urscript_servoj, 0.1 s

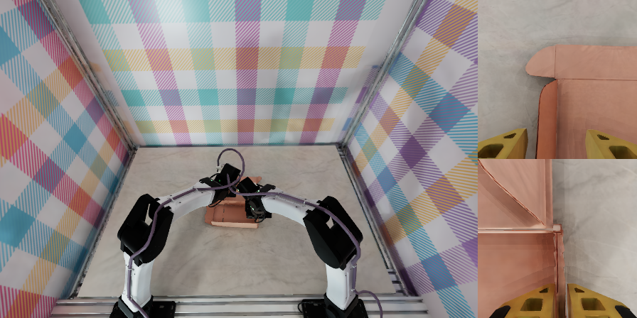R joints 38 113 76 -40 11 40, 339 -81 35, 27 -3 -96, -6 -100 2, 6. L joints -36 118 83 -22 -20 -28, 442 54 78, 61 -2 -80, -4 -100 0, 38. Camera -56 -8 860, 64 0 -77, -1 -100 -1
servoj([0.6680, 1.9797, 1.3207, -0.6983, 0.1980, 0.7065]) # right
rq_move(239) # right
servoj([-0.6287, 2.0519, 1.4508, -0.3895, -0.3463, -0.4852]) # left
rq_move(150) # left

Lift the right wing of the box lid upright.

servoj([0.6701, 1.9907, 1.3173, -0.6976, 0.1719, 0.7314]) # right
rq_move(255) # right
servoj([-0.6150, 2.0474, 1.4412, -0.3711, -0.3433, -0.4541]) # left
rq_move(146) # left
